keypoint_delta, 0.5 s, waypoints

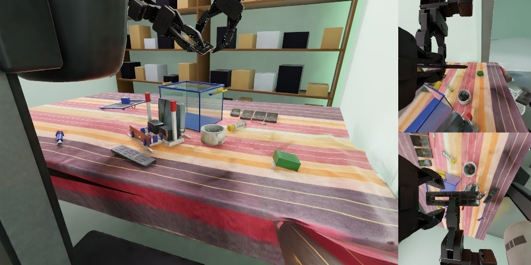R 21 -10 768, -54 81 23, -81 -57 13, 63. L 4 -3 737, 81 57 -12, -54 81 22, 10. Camera 321, 0 38 93, 100 0 0

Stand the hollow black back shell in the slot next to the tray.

R523466490505502500497497502 L500500500506491497494508502
